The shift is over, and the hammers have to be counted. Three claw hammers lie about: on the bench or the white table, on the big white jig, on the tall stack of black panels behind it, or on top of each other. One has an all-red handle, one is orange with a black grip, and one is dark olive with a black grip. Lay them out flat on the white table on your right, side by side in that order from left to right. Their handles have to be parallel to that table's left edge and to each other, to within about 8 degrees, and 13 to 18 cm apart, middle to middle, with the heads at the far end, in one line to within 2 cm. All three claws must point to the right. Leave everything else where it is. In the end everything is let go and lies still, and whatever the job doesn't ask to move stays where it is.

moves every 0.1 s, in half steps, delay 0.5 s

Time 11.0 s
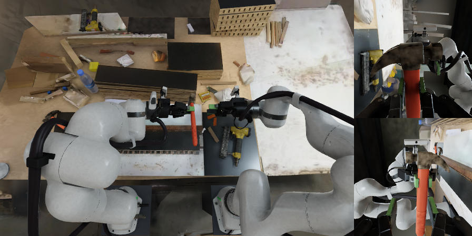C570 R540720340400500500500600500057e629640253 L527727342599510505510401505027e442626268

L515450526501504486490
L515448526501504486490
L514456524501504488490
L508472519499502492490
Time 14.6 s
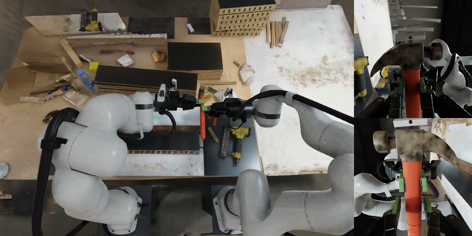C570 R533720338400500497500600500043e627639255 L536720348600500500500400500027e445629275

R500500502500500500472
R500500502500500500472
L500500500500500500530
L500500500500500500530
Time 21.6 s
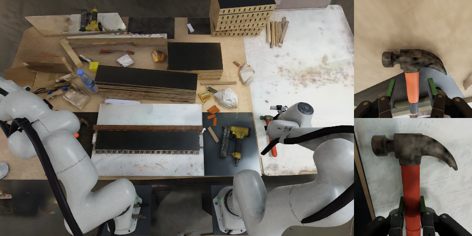C570 R643786329501600497600499501027e619635258 L321780347535591478553500585057e388674297

R495508508506502503526 L495502506503498506493
R495508506504500502526 L493502505503498506488
R494508499502500502518 L493504505503498506493
R494510497502500502510 L496504504502500504488
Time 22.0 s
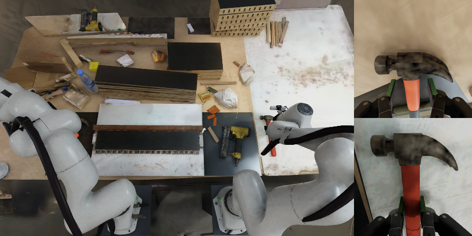C570 R643787330501600497600499501027e621636259 L324784345535591478553500585057e390674298

R494508495 L498502502502500502493
R494506495 L498502500500500502460
R496502496 L498500500500498502463
R496500496 L498500500500498500466
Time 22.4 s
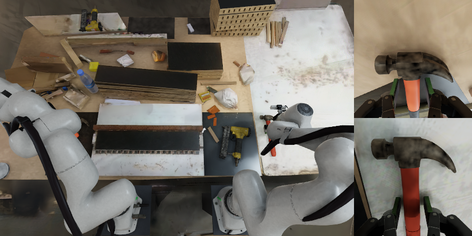C570 R644787332501600500600499500048e621636259 L323784346535591478553500585046e390673298

R496500496 L500500502502498500472
R496500496 L500500502502498500472
R496500496 L500500502500500500472
R496500496
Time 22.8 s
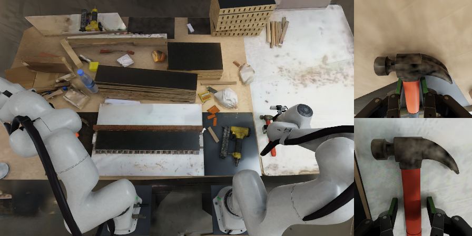C570 R643789332500600500600500500054e622637259 L323784346533592479553500585031e391672298

R496500496
R496500496
R496500496
R496500496
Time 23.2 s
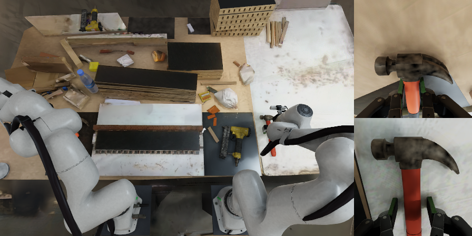C570 R643789332500600500600500500054e622637259 L323784346533592479553500585027e391672298

R496500496
R496500496
R496500496
R496500496
R496500496
R496500496
R496488496 L498482500
R496478496 L498464500
R494448497500498500500 L522424500500496500490
R492418497500496502500 L550386501500494500490
R479388494502482504500 L601368498500488498490
R465372484502470504500 L644364490500484498490
R446374478502460504500 L679382482498482498490
R449394471500462502500e348432469 L693400475498482500490
R450428461496466500500e359448488 L646434471498486500490
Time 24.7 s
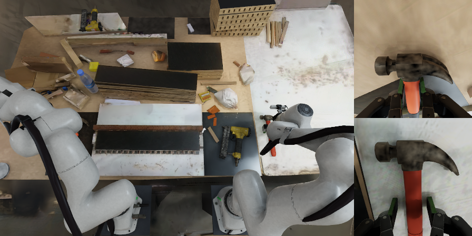C570 R642787333499600502600501500054e620636258 L323782347532593479553501585027e393670298

R450454459494468501500 L642444468498486502490
R454466461494470503500 L590462467498490504490
R439454472497464508500e512496419 L604456470497488506490
R419438486503460514500 L627448477499486506490
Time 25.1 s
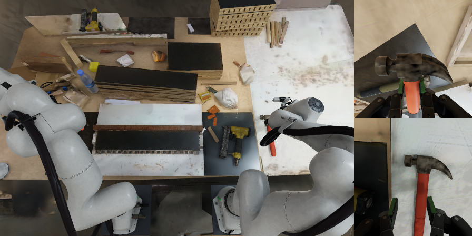C570 R636766339493599510599506514054e608627250 L343764351533593483547499588027e405653294

R402422498510456519500 L657440482499484508490
R387412503514454524500 L679436484499484508490
R379412500514454524500 L685436483501484506490
R376416497512450523500 L685438481501484506490
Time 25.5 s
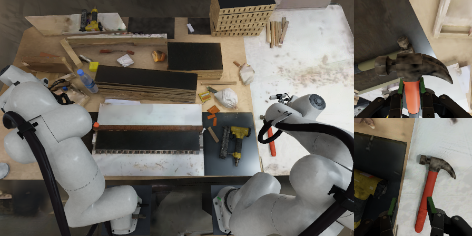C570 R631759337494599509597504525054e597622246 L359759349535592484544499590027e415641288

R376420493512450521500 L679440480503482506490
R376426491510448519500 L675442482503482508490
R374430491510448519500 L673444483503482508490
R372434493508448519500 L670446485503482508490
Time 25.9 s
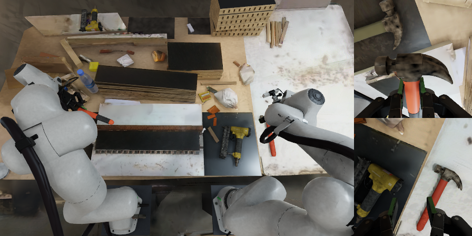C570 R617748340487598511588507546054e602624233 L384754350535593485537501593027e423631277

R370438493508448519500 L668448489505482509490
R370438495508448519500 L666448493505482511490
R370438497508448519500 L665450495505482509490
R370440497508446517500 L667450499505480509490
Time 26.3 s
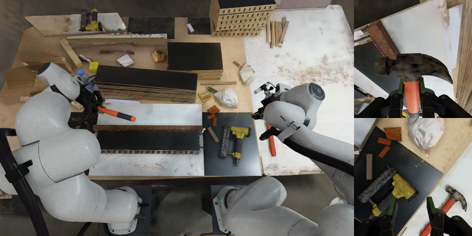C570 R603738342477596514578509562054e608627224 L409749349535593487530502595027e429625265

R372442497508446517500 L667450501505480507490
R372446497506446517500 L668450505507478507490
R372450497506448517500 L670450507508478505490
R369458499506448517500 L672450509508478503490
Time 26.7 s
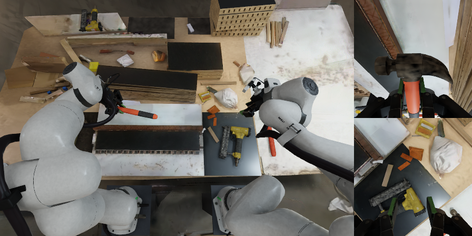C570 R583728345467593515559508581054e615630222 L440744348534594489523503597027e433621254

R371466499506446517500 L672450509508478503490
R373480499507448515500 L674448514506478501490
R377490500507450515500 L675444518506478501490
R396506499505458513500 L662444525506480501490
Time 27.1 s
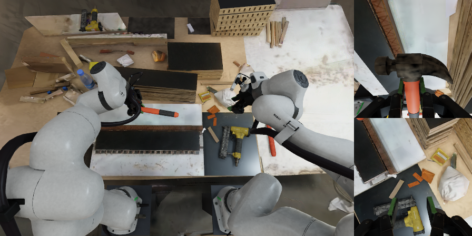C570 R565720348458590512538505592054e619632227 L466740347531595492516503599027e436620248

R413518503505464511500 L650450529506482501490
R441524504503476506500 L613462532506486501490
R460524502504484504500 L583470535504490500490
R478516500502488502500 L547478535504492502490
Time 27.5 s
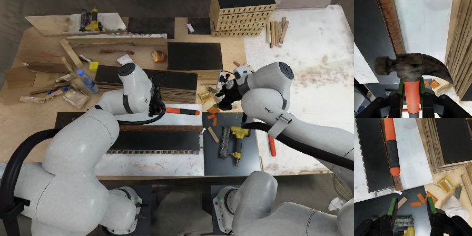C570 R548717349451587507519502598054e621633235 L488737345529595495509503600027e439620247

R486508499502490502500 L525480535506494503490
R490504497500492502500 L515482530506494503490
R492502497500494502500 L511480527506496503490
R492502495500494502500 L510480525506496503490
